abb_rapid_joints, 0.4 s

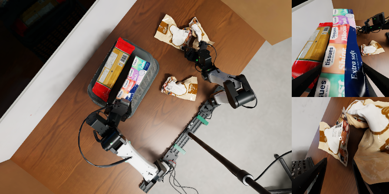R joints -27 87 20 34 -4 46, 322 -406 56, 76 -32 -56, -64 -44 -63, 55. L joints -8 110 120 -67 51 60, 419 69 334, 26 -80 -54, -97 -21 -15, 67. Camera 324 25 1275, 2 -3 -100, -79 -61 0
T_ROB_R: MoveAbsJ [-27.0,87.4,19.8,33.6,-4.2,46.3], vmax, fine, tool0;
T_ROB_R: g_MoveTo 55.1;
T_ROB_L: MoveAbsJ [-7.8,110.3,120.0,-67.4,51.3,60.0], vmax, fine, tool0;
T_ROB_L: g_MoveTo 67.2;

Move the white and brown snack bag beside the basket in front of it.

T_ROB_R: g_MoveTo 54.4;
T_ROB_L: MoveAbsJ [-7.8,109.1,116.1,-65.4,50.8,60.4], vmax, fine, tool0;
T_ROB_L: g_MoveTo 26.9;
